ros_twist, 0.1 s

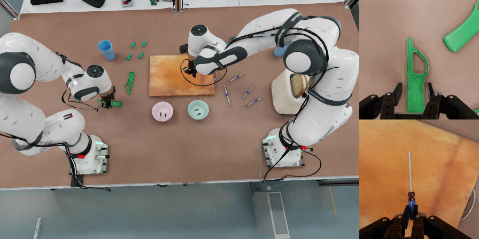R 412 -71 71, 2 0 -100, 34 -94 1, 12. L 272 426 18, 4 15 -99, 96 -29 0, 51. Camera -230 25 1098, 33 0 -94, -4 -100 -1

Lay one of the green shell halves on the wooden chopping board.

right_twist: {linear: {x: 0.161, y: -0.258, z: 0.004}, angular: {x: 0.00, y: 0.00, z: -1.31}}
right_gripper: {position: 0.000}
left_twist: {linear: {x: 0.000, y: 0.000, z: 0.000}, angular: {x: 0.00, y: 0.00, z: 0.00}}
left_gripper: {position: 0.051}
